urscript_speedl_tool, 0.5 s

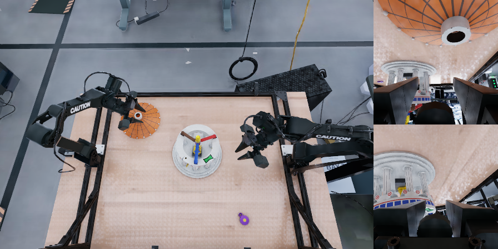R 190 877 256, -67 68 -28, 20 -21 -96, 30. L -232 933 459, 73 67 -9, 14 -2 99, 52. Camera 1040, -2 91 41, 100 2 0

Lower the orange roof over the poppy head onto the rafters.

speedl(in_tool([0.032, 0.023, -0.011, 0.14, 0.11, 0.04]), a=5) # right
rq_move(157) # right
speedl(in_tool([0.042, 0.017, -0.026, -0.06, 0.09, -0.07]), a=5) # left
rq_move(87) # left
